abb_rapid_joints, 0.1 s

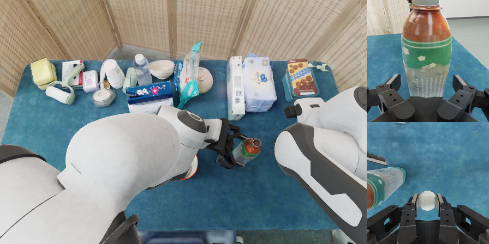R joints 3 -12 -13 -150 -3 138 -62, 416 -316 176, 0 1 -100, 18 -98 -1, 28. L joints -30 27 -3 -124 -96 124 103, 414 -205 106, -15 -89 -43, -99 17 0, 85. Camera 222 1 828, 37 1 -93, 8 -100 2
T_ROB_R: MoveAbsJ [3.4,-12.0,-12.8,-149.9,-3.0,137.8,-62.2], vmax, fine, tool0;
T_ROB_R: g_MoveTo 28.2;
T_ROB_L: MoveAbsJ [-29.9,26.7,-2.7,-124.3,-95.5,124.1,102.6], vmax, fine, tool0;
T_ROB_L: g_MoveTo 84.7;

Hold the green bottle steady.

T_ROB_R: MoveAbsJ [3.3,-5.6,-13.7,-151.5,-2.5,145.4,-64.6], vmax, fine, tool0;
T_ROB_R: g_MoveTo 0.0;
T_ROB_L: MoveAbsJ [-29.4,25.9,-2.4,-124.8,-94.8,123.4,102.1], vmax, fine, tool0;
T_ROB_L: g_MoveTo 85.0;
